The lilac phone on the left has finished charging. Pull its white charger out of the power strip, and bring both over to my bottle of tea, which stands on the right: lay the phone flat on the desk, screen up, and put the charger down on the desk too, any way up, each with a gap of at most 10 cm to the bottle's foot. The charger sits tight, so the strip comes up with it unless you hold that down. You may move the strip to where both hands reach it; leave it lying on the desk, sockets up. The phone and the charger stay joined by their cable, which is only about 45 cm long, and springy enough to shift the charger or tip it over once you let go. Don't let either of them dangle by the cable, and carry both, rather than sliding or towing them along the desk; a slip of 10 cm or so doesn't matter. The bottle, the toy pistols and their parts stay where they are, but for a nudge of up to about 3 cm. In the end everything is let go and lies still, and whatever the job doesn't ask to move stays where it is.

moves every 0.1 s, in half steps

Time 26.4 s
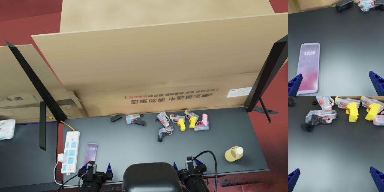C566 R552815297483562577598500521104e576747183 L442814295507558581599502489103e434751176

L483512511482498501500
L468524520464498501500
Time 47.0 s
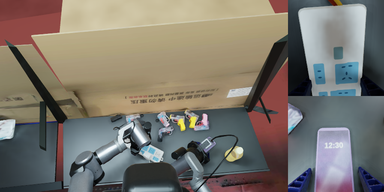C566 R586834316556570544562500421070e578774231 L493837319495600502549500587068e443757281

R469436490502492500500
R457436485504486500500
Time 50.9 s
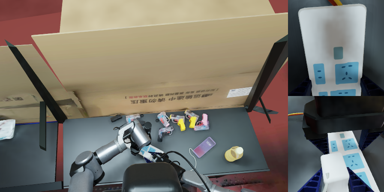C566 R503824306428542555561499579035e604758241 L494837319495600502549500587068e443757281

hold
hold
R500488500
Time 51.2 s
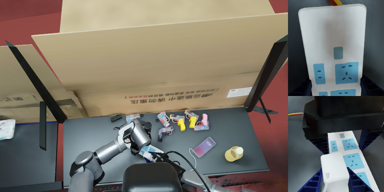C566 R503824306428543555561500579035e604758241 L494837319495600502549500587068e443757281

R498474502
R496464502
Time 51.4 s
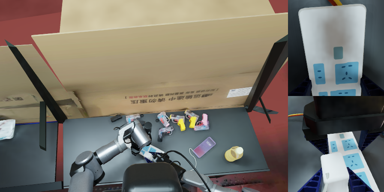C566 R503822306429543556561500579035e606757242 L494837319495600502550500587068e443757281

R494458502 L496502504
R496478500
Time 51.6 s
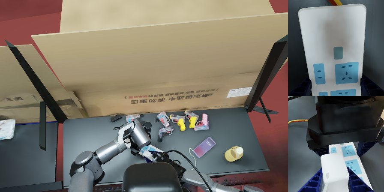C566 R502818306428542556561499579035e607755243 L493837319495600503549500587068e443757281

R500496498
hold
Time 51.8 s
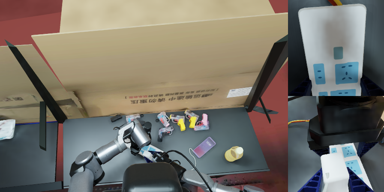C566 R502818306428542555561499579035e607755244 L493837319495600502549500587068e443757281

hold
hold
R527500510500512500490 L500500500500502500521
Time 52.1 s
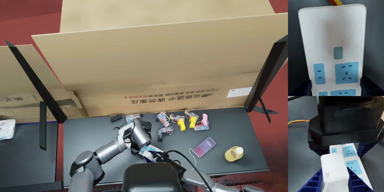C566 R503818306429542557562499578035e607755242 L494837319495600502549500587070e443757281

R553498518500524500490 L500500500500500500521
R582500526498536500490 L500500500500500500517
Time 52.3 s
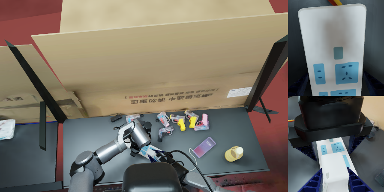C566 R510817309435542564570499572035e608755237 L493837319495600502550500587087e443757281

R598496531498544502490
R600500531500550500490 L500476500e485480517
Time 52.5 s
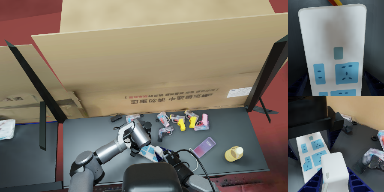C566 R520817312447542574581499559035e607755228 L494836319495600502549501587088e443757282

R594500529500552500490 L500452500e478472522
R590500529498554502490 L483428509504506502500
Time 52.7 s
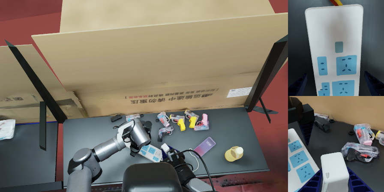C566 R530817315462542582591500542035e603757221 L493830319495600502550501587088e440754284

R592502529500556500490e439528429 L472420502504508502500
R590502527500558500490e426534436 L450434504510518505500
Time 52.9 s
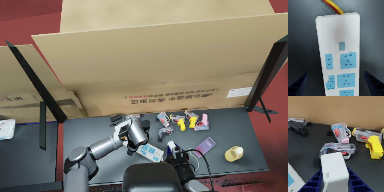C566 R539817319480542589597500522035e597760214 L489823319493600504554500584088e435751285

R594506525498558500490 L436452501511530509500e431462511
R594504525500556500490 L424468498509532511500e427456509
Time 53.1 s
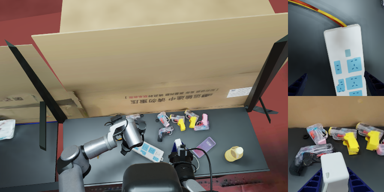C566 R549817322499542591600500501035e590763211 L481819319491599508563499578088e428748286

R595504523500558500490 L422472502511532511500
R603506520500558500490 L420474498511530511500
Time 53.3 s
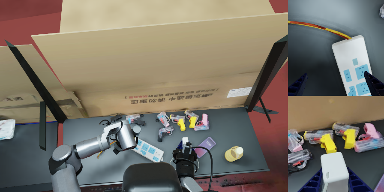C566 R559818324518542589598500480035e582767210 L473815319488598514571499570088e421744285

R607504522500556500490 L422476496509530511500
R611504518500554500490 L436480495507524509500e442456492
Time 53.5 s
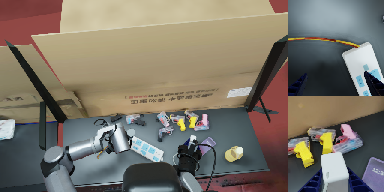C566 R571818326536542583592500460035e576770213 L465813319486597518578500563088e414740284

R609502518502554500490 L452484496508518507500e454456495
R613504516500556500490 L474490500504510504500
